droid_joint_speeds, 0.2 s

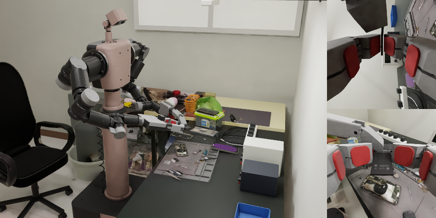R joints -42 46 -3 -91 89 -14 -31, 480 -79 157, 62 72 -31, 76 -66 0, 4. L joints -66 -116 129 -76 32 -16 93, 491 -70 153, 74 -67 1, 3 2 -100, 9. Camera 945 -1681 868, -32 88 -34, 94 34 0

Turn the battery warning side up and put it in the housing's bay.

[0.02, -0.06, -0.02, -0.05, -0.04, -0.02, 0.05, 0.62, 0.00, 0.01, 0.01, -0.01, 0.00, -0.01, -0.02, 0.92]
